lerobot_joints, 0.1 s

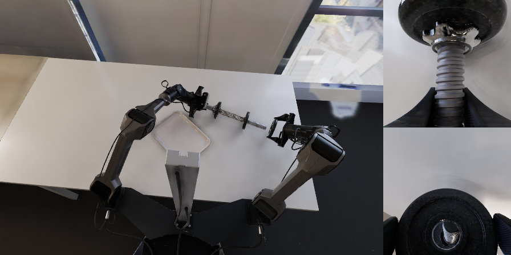R joints -37 116 -65 57 59 27, 378 -389 63, 46 54 -70, -89 31 -34, 94. L joints -26 142 -113 -49 42 119, 492 -49 38, 23 -63 -74, -86 23 -46, 24. Camera -147 -18 948, 48 3 -87, 9 -100 2
{"right_j1.pos": -36.9, "right_j2.pos": 116.4, "right_j3.pos": -64.9, "right_j4.pos": 56.8, "right_j5.pos": 58.8, "right_j6.pos": 26.8, "right_grip.pos": 94, "left_j1.pos": -26.5, "left_j2.pos": 141.6, "left_j3.pos": -112.6, "left_j4.pos": -48.6, "left_j5.pos": 42.0, "left_j6.pos": 118.8, "left_grip.pos": 24}

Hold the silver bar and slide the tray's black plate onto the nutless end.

{"right_j1.pos": -36.6, "right_j2.pos": 119.4, "right_j3.pos": -65.7, "right_j4.pos": 58.2, "right_j5.pos": 60.2, "right_j6.pos": 26.2, "right_grip.pos": 53, "left_j1.pos": -26.3, "left_j2.pos": 142.3, "left_j3.pos": -112.2, "left_j4.pos": -48.5, "left_j5.pos": 42.5, "left_j6.pos": 118.6, "left_grip.pos": 0}
